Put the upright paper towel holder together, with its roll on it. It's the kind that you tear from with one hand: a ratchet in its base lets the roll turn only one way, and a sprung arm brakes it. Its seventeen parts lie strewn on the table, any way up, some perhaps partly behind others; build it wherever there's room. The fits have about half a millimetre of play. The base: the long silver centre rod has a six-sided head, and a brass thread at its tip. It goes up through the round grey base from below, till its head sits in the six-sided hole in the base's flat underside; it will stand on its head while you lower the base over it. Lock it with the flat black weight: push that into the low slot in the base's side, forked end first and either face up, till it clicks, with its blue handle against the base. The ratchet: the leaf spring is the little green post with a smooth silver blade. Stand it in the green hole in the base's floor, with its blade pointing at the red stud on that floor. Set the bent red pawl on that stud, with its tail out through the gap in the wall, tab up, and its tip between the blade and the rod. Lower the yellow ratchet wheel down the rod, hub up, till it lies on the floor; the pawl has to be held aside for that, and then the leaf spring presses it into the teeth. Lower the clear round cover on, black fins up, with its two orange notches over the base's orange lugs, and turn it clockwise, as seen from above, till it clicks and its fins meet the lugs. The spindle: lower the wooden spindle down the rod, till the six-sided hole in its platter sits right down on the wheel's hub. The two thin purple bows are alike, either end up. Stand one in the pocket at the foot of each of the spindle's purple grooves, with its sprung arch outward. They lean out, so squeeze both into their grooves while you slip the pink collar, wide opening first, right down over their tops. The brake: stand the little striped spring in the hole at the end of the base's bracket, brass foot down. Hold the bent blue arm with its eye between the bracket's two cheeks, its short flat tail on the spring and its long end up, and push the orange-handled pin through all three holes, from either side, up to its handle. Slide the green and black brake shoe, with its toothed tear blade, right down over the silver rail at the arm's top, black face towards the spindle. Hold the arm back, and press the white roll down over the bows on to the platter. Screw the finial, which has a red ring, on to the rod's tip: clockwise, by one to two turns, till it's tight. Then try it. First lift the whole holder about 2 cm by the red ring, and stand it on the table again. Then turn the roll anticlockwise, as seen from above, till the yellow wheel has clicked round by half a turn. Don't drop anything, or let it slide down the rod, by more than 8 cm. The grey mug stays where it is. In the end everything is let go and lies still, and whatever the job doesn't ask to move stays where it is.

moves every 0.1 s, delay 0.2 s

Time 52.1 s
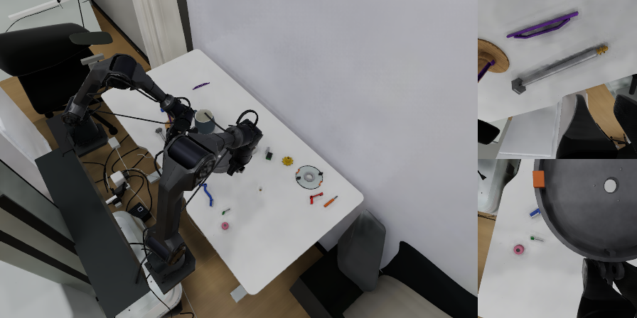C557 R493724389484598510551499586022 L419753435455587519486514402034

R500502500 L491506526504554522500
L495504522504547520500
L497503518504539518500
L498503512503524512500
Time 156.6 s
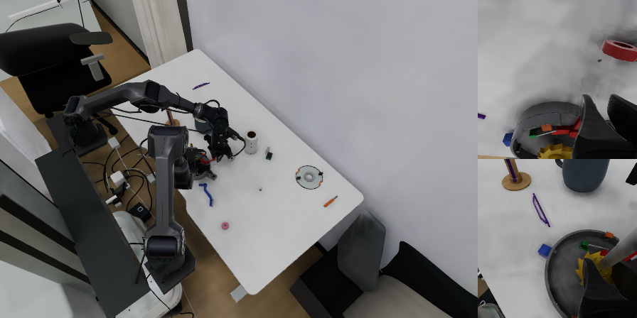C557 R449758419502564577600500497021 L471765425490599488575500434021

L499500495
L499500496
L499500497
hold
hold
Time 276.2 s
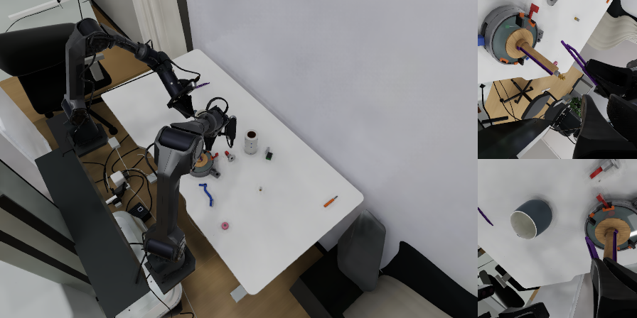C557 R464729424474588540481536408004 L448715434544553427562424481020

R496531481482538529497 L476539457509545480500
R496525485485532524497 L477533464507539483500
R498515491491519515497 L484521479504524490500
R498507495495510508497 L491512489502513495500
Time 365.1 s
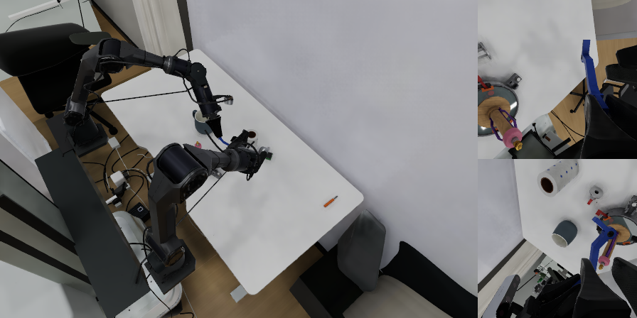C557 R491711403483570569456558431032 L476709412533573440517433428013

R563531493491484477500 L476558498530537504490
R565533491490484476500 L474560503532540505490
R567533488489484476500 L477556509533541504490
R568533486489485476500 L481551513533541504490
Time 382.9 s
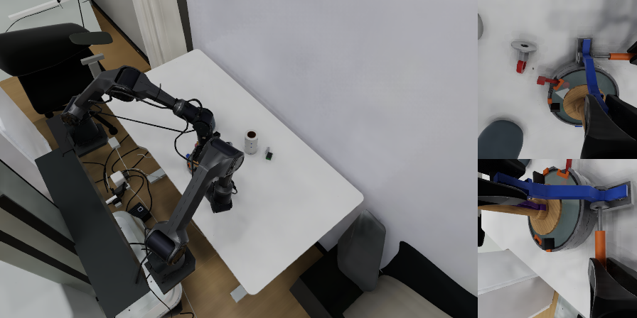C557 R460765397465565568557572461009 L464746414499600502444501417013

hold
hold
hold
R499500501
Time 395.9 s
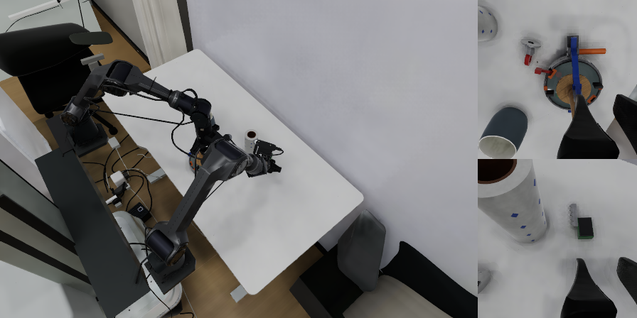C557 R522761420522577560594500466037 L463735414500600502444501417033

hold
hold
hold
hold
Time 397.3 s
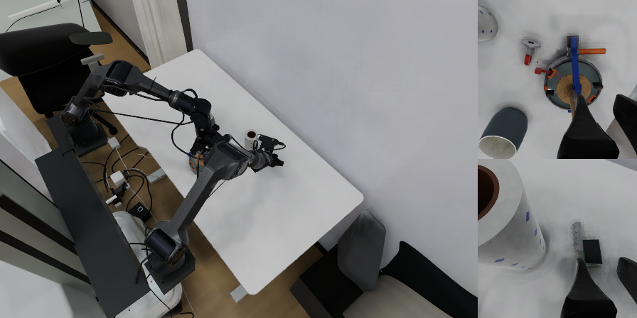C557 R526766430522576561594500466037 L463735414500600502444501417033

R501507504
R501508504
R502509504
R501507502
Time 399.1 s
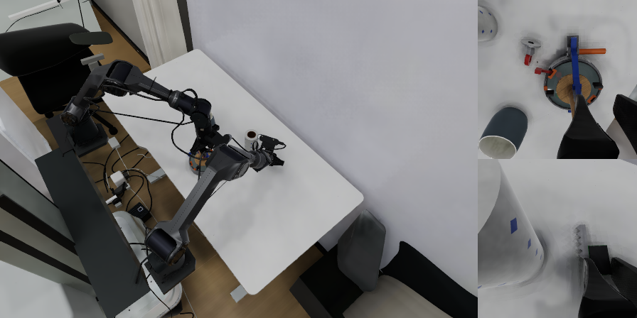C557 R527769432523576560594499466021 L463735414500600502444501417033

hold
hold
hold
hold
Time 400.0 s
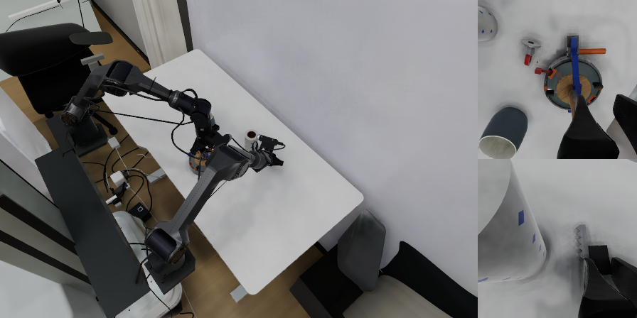C557 R526769431521577560594499467021 L463735414500600502444501417033

R493490475502508498490
R491494468502510498490
R489496463502512498490
R489497463502512498490
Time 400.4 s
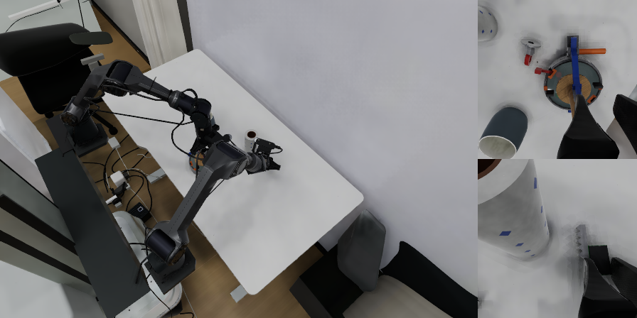C557 R522767422525577559592500461021 L463735414500600502444501417033

R493496470502510498490
R495495476502509498490
R495495481502507498490
R495496484502506498490
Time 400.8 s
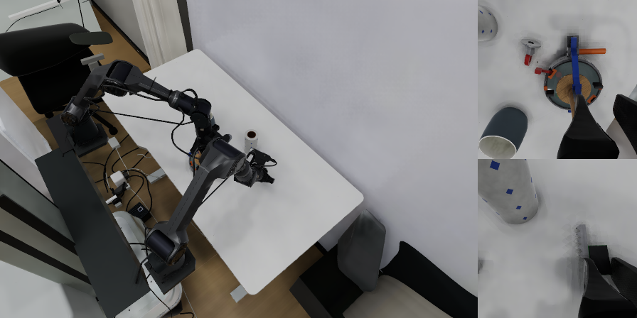C557 R518768410532577555587499451021 L463735414500600502444501417033

R496497486502505499490
R498497491502504499490
R500498494502503499490
R501499495502503499490
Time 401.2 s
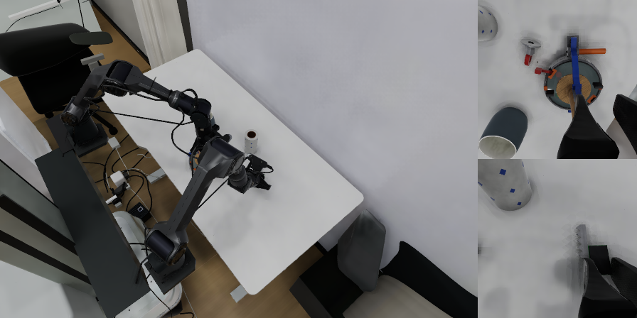C557 R516768404535577554584499446021 L463735414500600502444501417033

R500500495501503499490
R499502495
R500504497
R500506499
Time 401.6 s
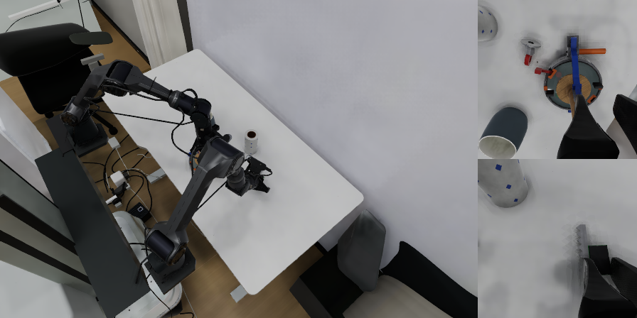C557 R515768403537576553583499444021 L463735414500600502444501417033

R500506499
R501504500
R501502501
R501501501
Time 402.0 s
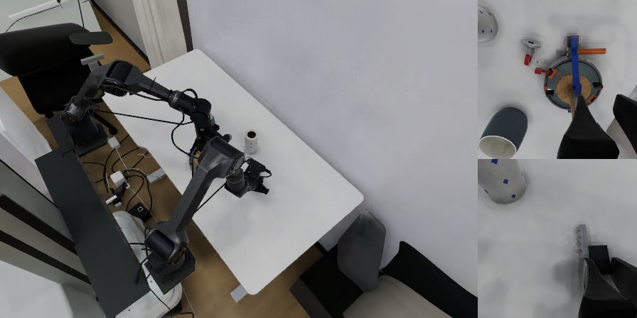C557 R515769402538576553583499444021 L463735414500600502444501417033

hold
hold
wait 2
R501501501501500500531
R501500501500500500531
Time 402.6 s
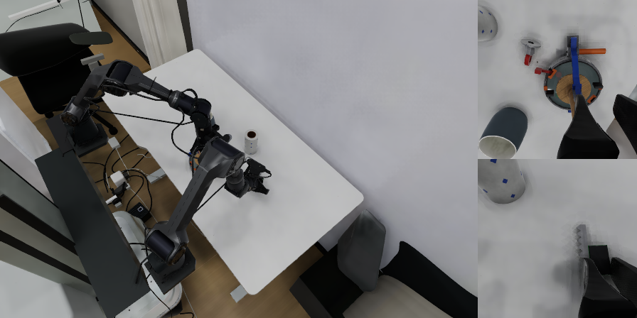C557 R515769402538576553582499443021 L463735414500600502444501417033

R500501500500500500525
R501499500500500500506
hold
hold
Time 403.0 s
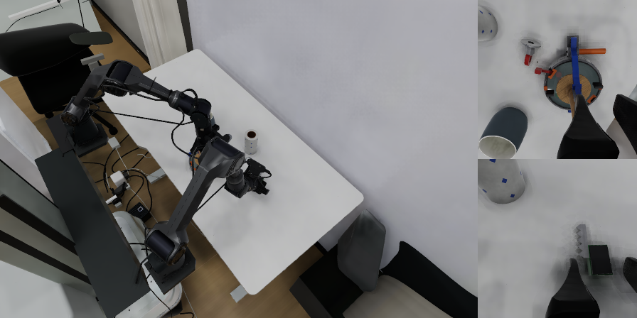C557 R515769402538575553582499443051 L463735414500600502444501417033

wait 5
R504497508498500502500
R509494515495500503500
R513493520489500508500
R514493521485500511500
R507496513479500516500
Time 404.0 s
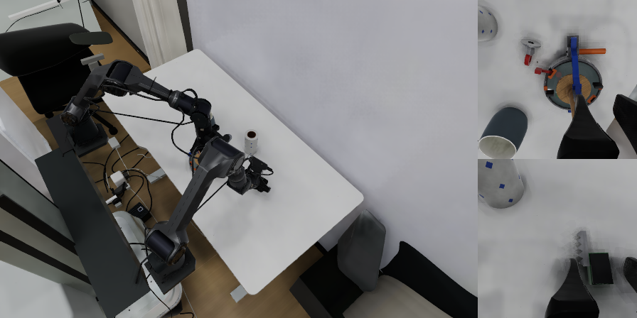C557 R518769406536579550582499443051 L463735414500600502444501417033

R500500505475500519500
R492505496475500519500
R488510491477500518500
R487514488483500513500
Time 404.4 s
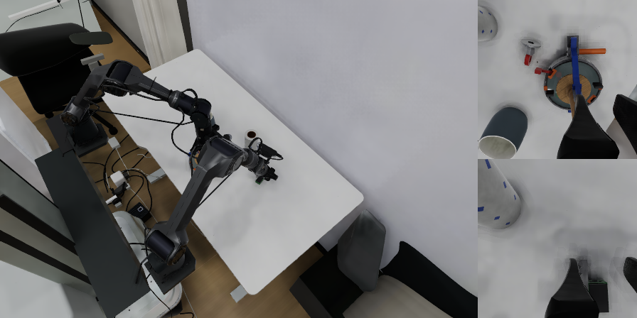C557 R521766411522593530583499444051 L463735414500600502444501417033

R489515490489500509500
R493511493494500505500
R496507496497500503500
R497504498
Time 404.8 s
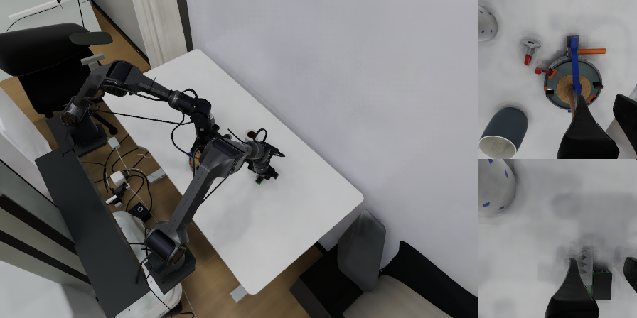C557 R518770408511598516583500444051 L463735414500600502444501417033

R498502499
R498502498
R498503498
R498503498
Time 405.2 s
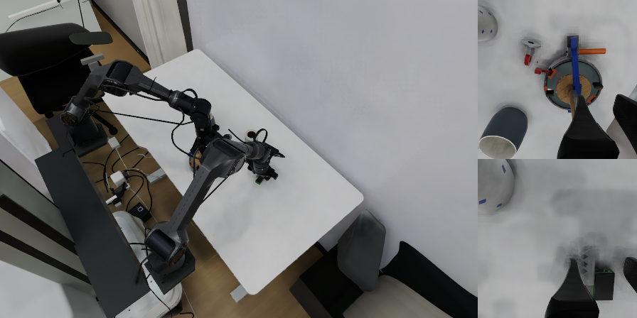C557 R518770408510598515583500444051 L463735414500600502444501417033

R498502499
hold
hold
hold
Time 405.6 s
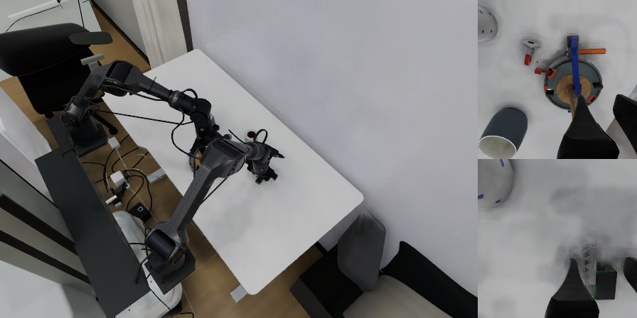C557 R518771408509598515583500444051 L463735414500600502444501417033

hold
R500500500500500500460
R500500500500500500460
R500500500500500500462
R500500500500500500468
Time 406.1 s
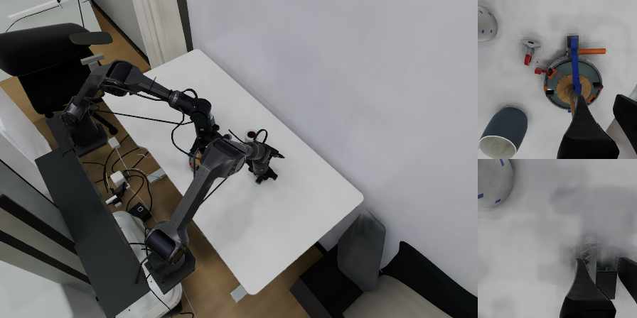C557 R518771408509598515583500444032 L463735414500600502444501417033

R500500500500500500468
R500500500500500500468
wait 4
L501500496494490500510
L503499492489480498510
L507496488481464498506
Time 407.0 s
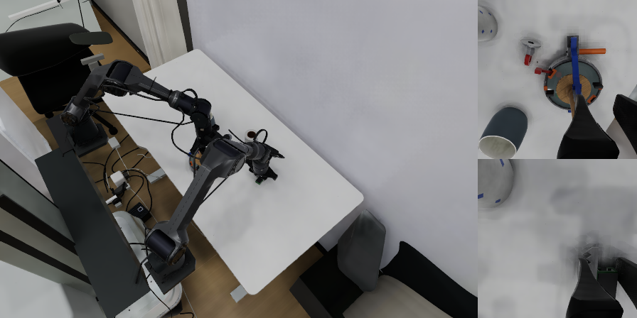C557 R518771408509598515583500444032 L463735414500600501445501417037

L510493486476453498500
R500492500501501500490 L516487489474445498500
R499484501501502501490 L520483490473443498500
R494473505505512504490 L523480495473442500500
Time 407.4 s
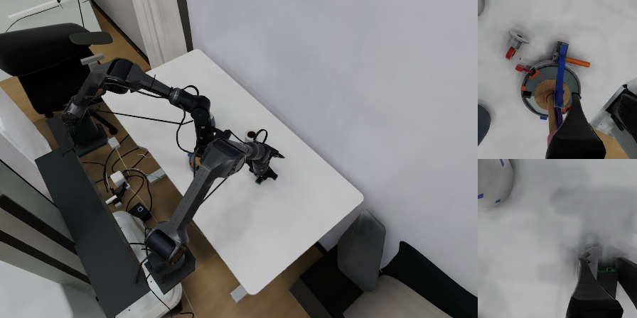C557 R518771408509598515583501444032 L465735408504598480485481403043

R488465508508521508490 L525478500472442501500
R481461514513536514490 L526477506472443502500
R477460519516545519490 L527476511472443503500
R475460521517551523490 L527475517471443505500
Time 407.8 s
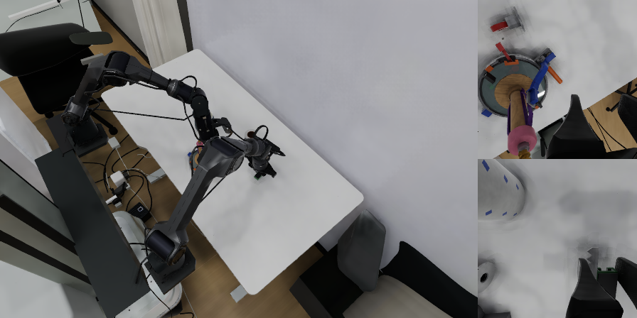C557 R515761411506598521571510430032 L472730406522589461544455422043

R474459521517553525490 L527475522471443505500
R476458520517554528490 L525475528470444506500
R477457520517553529490 L524476534470444507500
R481456519516552530490 L521478539470445507500
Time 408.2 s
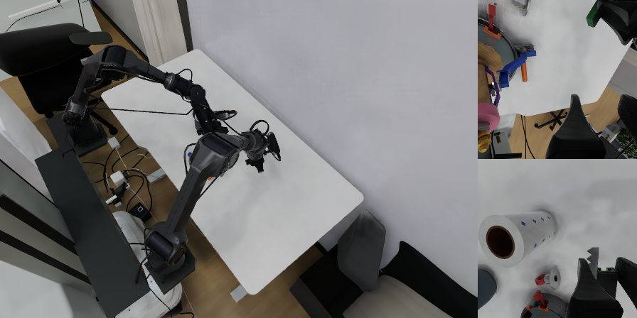C557 R507748418498593536515536408032 L480723411543578455580444478043

R484455518516551530490 L518479542469446507500
R487460515513544527490 L514483540473453506500
R490466512511537523490 L510485536477460505500
R495479506507523514490 L506490525486475502500
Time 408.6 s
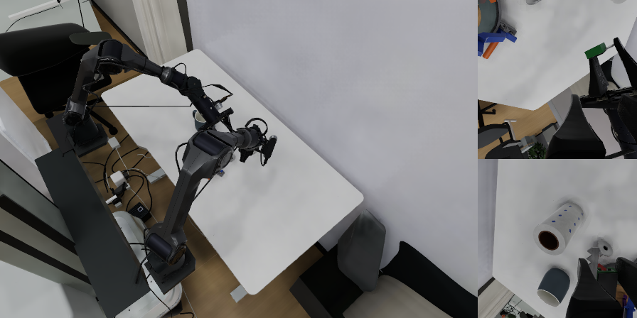C557 R501734425495585553452545424032 L487718422561569462578455543043

R499490502503512507490 L502493515493487501500
R501497499501505502490 L500495507498495500500
R501499498 L499496505500497500500
R501499498 L499496505
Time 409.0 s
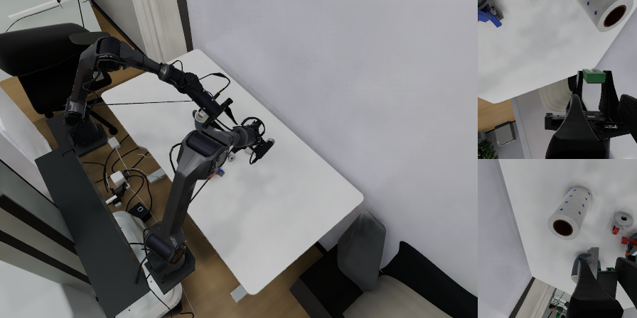C557 R500729427495581558434541437032 L489717428567567467568463563043

R502499498 L499496505
R502499498 L499497504
L499498503
L499500502
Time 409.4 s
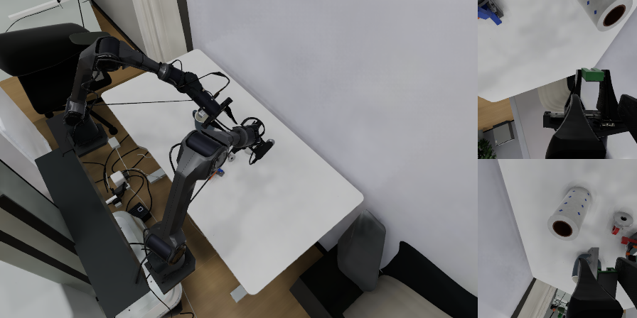C557 R500729427496581558434541438032 L489716428567567467568463563043

hold
hold
hold
hold
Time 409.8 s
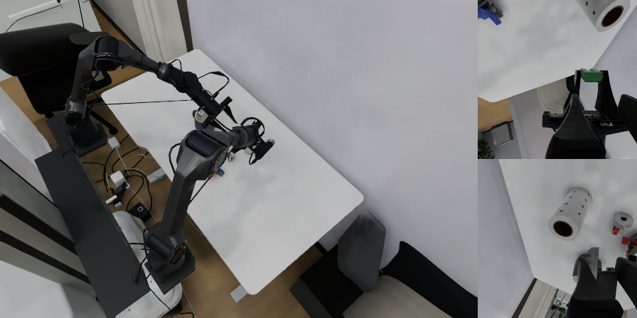C557 R500729427496581558433542438032 L488716428567567468567463564043

L504507502
L508514503
L508513502
L510515500501500500500
L511514499
L513513499
L511513499
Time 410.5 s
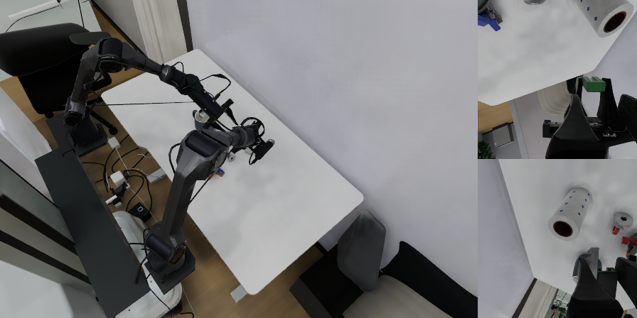C557 R500729427496581558433542438032 L490719429567567469568462563043

L510511497
L509509495
L509508494
L510508493
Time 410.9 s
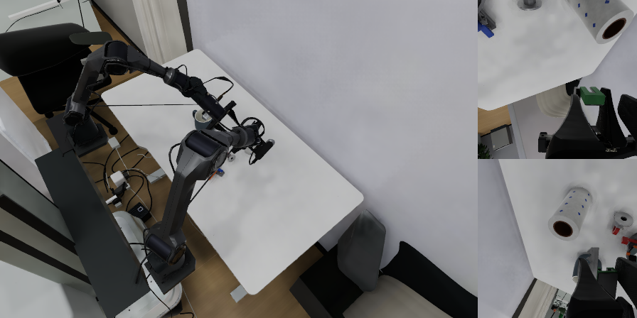C557 R500729427496581558433542438032 L492723430567568470567462564043

L509508493
L506506494
L504504495
L504503495
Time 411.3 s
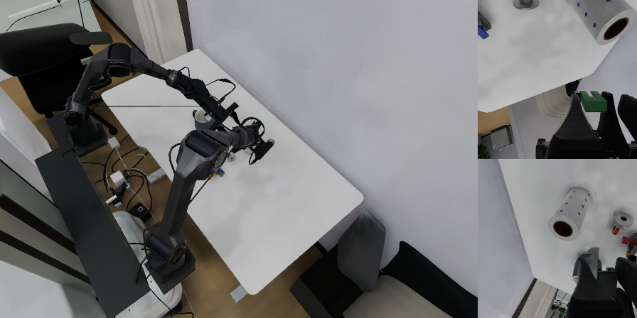C557 R500729427496581558433542438032 L494724429567568470567462563043

L504503495
L503503495
L502503496
L501502497
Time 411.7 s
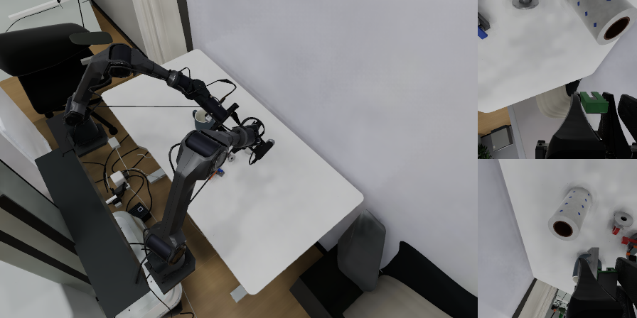C557 R500729427496581558433542438032 L495725429567567469567462563043

hold
hold
L501500500500500500460
L500500500500500500460
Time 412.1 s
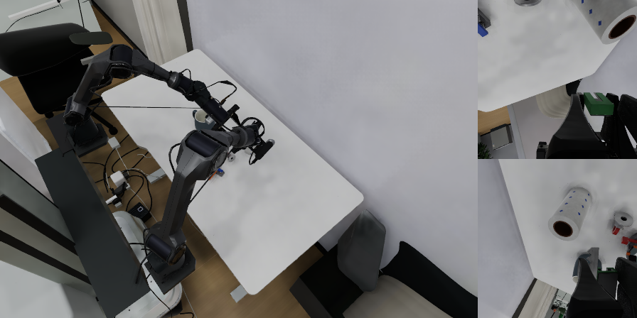C557 R500729427496581558433542438032 L495725428567567469567462564043

L500500500500500500470
L500500500500500500479
L500500500500500500479
L500500500500500500479
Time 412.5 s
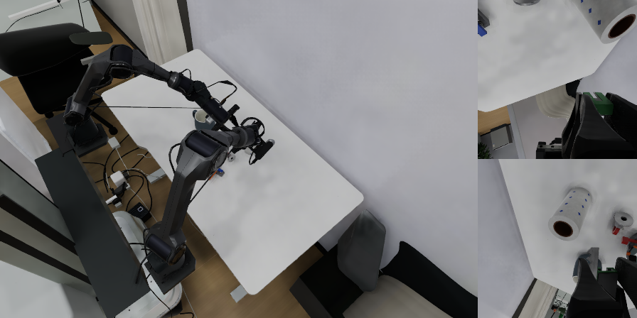C557 R500729427496581558433542438032 L495725428567567469567462564022

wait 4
R499500500500500500514
R499500500500500500514
R500500500500500500512
hold
hold
hold
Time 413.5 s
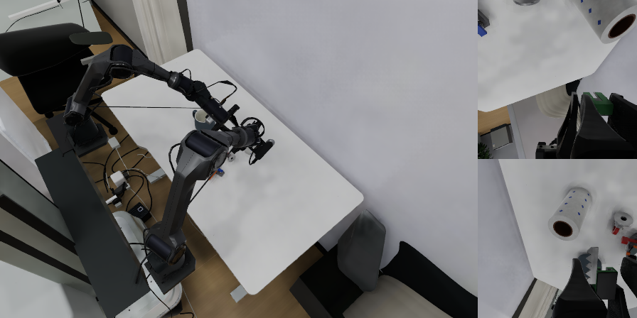C557 R500729427496581558433542438045 L495725428567567469567462564022

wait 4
R501495496
R501491492
R500485485499500501500
R501483479
R500495471496500504481
R497509466493500507481
R493531462490500511490
